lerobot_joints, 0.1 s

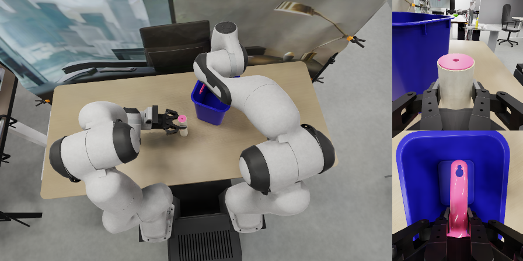R joints 6 -4 4 -123 1 118 -6, 517 -137 302, -1 1 -100, -50 -87 0, 21. L joints 20 11 -13 -146 -74 104 110, 389 45 169, -3 -96 -28, -100 2 4, 40. Camera -37 3 1193, 35 -2 -94, -10 -100 -2
{"right_j1.pos": 5.5, "right_j2.pos": -4.0, "right_j3.pos": 3.8, "right_j4.pos": -122.5, "right_j5.pos": 0.7, "right_j6.pos": 118.3, "right_j7.pos": -6.1, "right_grip.pos": 25, "left_j1.pos": 19.8, "left_j2.pos": 11.4, "left_j3.pos": -12.7, "left_j4.pos": -146.5, "left_j5.pos": -74.2, "left_j6.pos": 103.7, "left_j7.pos": 109.6, "left_grip.pos": 47}

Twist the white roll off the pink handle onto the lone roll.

{"right_j1.pos": 5.5, "right_j2.pos": -1.4, "right_j3.pos": 3.8, "right_j4.pos": -120.0, "right_j5.pos": 0.1, "right_j6.pos": 118.4, "right_j7.pos": -8.0, "right_grip.pos": 0, "left_j1.pos": 19.8, "left_j2.pos": 12.2, "left_j3.pos": -12.7, "left_j4.pos": -146.6, "left_j5.pos": -75.7, "left_j6.pos": 105.3, "left_j7.pos": 112.1, "left_grip.pos": 0}
